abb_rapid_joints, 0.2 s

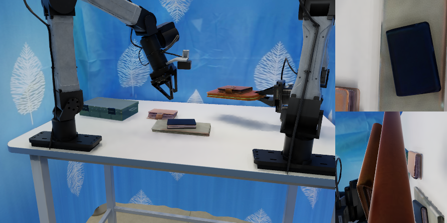R joints -18 110 49 -31 -86 -2, 317 -237 103, 31 95 -7, -3 -7 -100, 13. L joints -43 90 66 -46 15 43, 225 42 122, 6 -41 -91, -100 -4 -5, 89. Camera -656 -136 320, 94 21 -28, 22 -98 0
T_ROB_R: MoveAbsJ [-18.0,110.2,49.1,-31.3,-85.9,-1.9], vmax, fine, tool0;
T_ROB_R: g_MoveTo 13.4;
T_ROB_L: MoveAbsJ [-42.7,90.1,65.7,-46.0,15.3,42.8], vmax, fine, tool0;
T_ROB_L: g_MoveTo 89.2;

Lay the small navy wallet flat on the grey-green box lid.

T_ROB_R: g_MoveTo 0.0;
T_ROB_L: MoveAbsJ [-47.4,86.6,63.4,-47.4,12.5,30.5], vmax, fine, tool0;
T_ROB_L: g_MoveTo 89.0;
